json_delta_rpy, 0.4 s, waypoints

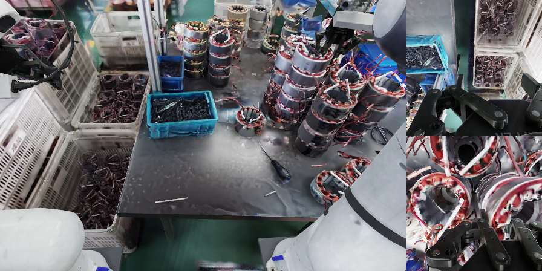R 553 -478 331, 0 -1 -100, 26 96 -1, 29. L 349 356 383, 45 -3 -89, -1 100 -4, 88. Camera -105 -1 719, 65 -6 -76, -6 -100 3

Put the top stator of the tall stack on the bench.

{"right": {"position": {"x": -3.1, "y": 0.5, "z": 23.0}, "rotation": {"roll": 0.9, "pitch": -0.2, "yaw": -0.3}, "grip": 0.00}}
